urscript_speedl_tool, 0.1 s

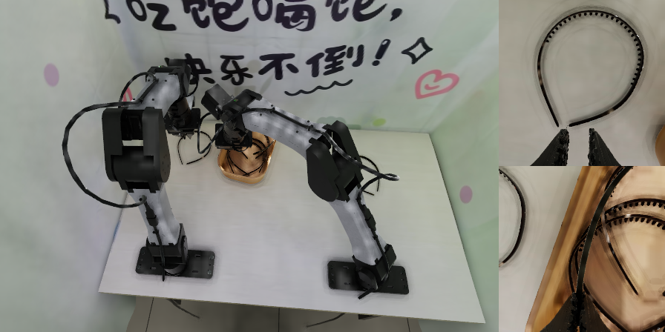R -47 748 522, -11 95 28, 99 10 4, 4. L -182 731 547, -1 99 11, 100 0 5, 16. Camera 824, 1 86 51, 100 -1 0

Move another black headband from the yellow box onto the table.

speedl(in_tool([0.002, -0.004, -0.005, 0.02, 0.02, 0.00]), a=5) # right
rq_move(255) # right
speedl(in_tool([0.000, 0.000, 0.000, 0.00, 0.00, 0.00]), a=5) # left
rq_move(208) # left
